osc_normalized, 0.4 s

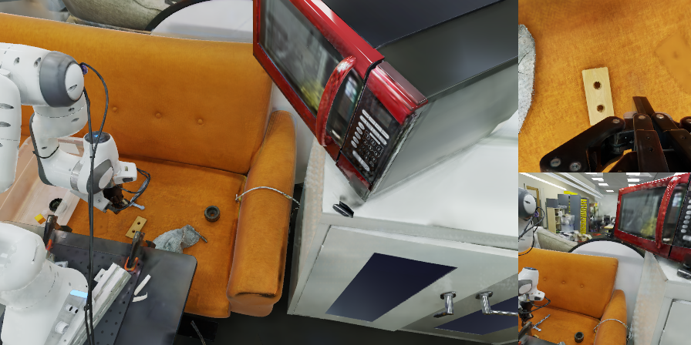R 344 79 182, -22 8 -97, 33 94 1, 0. Camera -107 -520 1339, 51 10 -85, 19 -98 0

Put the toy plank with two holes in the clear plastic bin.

[0.011, -0.103, -0.182, -0.019, -0.067, 0.113, -0.01]
